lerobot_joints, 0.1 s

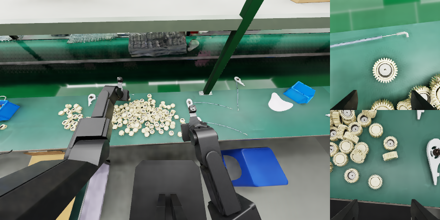R joints 16 -3 21 -121 12 -9 77, 393 -90 166, 51 6 -86, 14 -99 1, 50. L joints 26 -13 0 58 11 -11 -58, 653 298 62, 44 -3 -90, -7 -100 0, 49. Torso joints 20. Base. Camera 218 24 645, 50 0 -87, 0 -100 0
{"right_j1.pos": 15.6, "right_j2.pos": -2.7, "right_j3.pos": 21.1, "right_j4.pos": -120.7, "right_j5.pos": 11.9, "right_j6.pos": -8.9, "right_j7.pos": 76.6, "right_grip.pos": 50, "left_j1.pos": 25.5, "left_j2.pos": -12.6, "left_j3.pos": -0.3, "left_j4.pos": 57.8, "left_j5.pos": 10.5, "left_j6.pos": -10.5, "left_j7.pos": -57.8, "left_grip.pos": 49, "t1.pos": 20.0, "forward.pos": 0.0, "left.pos": 0.0, "turn_left.pos": 0.0}

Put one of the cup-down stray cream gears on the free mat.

{"right_j1.pos": 15.8, "right_j2.pos": -2.7, "right_j3.pos": 21.6, "right_j4.pos": -121.1, "right_j5.pos": 12.5, "right_j6.pos": -8.9, "right_j7.pos": 76.8, "right_grip.pos": 50, "left_j1.pos": 25.6, "left_j2.pos": -12.6, "left_j3.pos": -0.3, "left_j4.pos": 57.6, "left_j5.pos": 10.5, "left_j6.pos": -10.5, "left_j7.pos": -57.8, "left_grip.pos": 50, "t1.pos": 20.0, "forward.pos": -0.1, "left.pos": -0.2, "turn_left.pos": 0.0}
